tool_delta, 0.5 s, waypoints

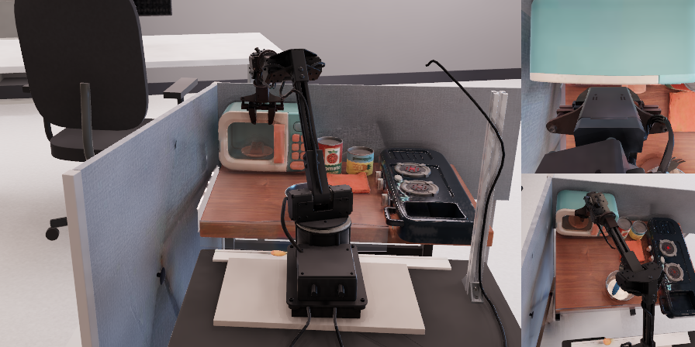R 5 420 1476, 1 94 34, 100 1 -7, 28. Camera 566, 0 36 93, 100 0 0

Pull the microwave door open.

R474522495500491500523
